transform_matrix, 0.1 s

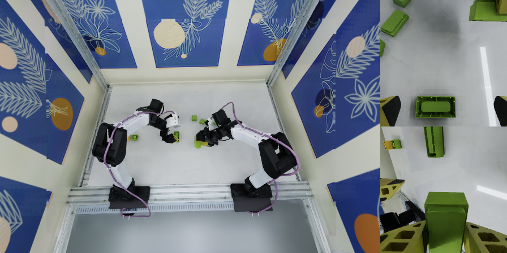R 241 -49 100, -2 75 -67, -8 -67 -74, 31. L 308 67 97, -4 -69 -72, -100 0 6, 93. Camera -167 -5 965, 51 0 -86, -2 -100 -1
right matrix: 0.997 -0.079 -0.022 0.241 -0.036 -0.665 0.746 -0.049 -0.074 -0.742 -0.666 0.100; gripper: 0.031
left matrix: 0.043 -0.998 -0.038 0.308 -0.722 -0.005 -0.692 0.067 0.691 0.058 -0.721 0.097; gripper: 0.093

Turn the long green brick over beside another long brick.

right matrix: 1.000 -0.007 -0.006 0.266 0.003 -0.395 0.919 -0.031 -0.009 -0.919 -0.395 0.138; gripper: 0.000
left matrix: 0.000 -1.000 -0.031 0.308 -0.487 0.027 -0.873 0.052 0.873 0.015 -0.487 0.133
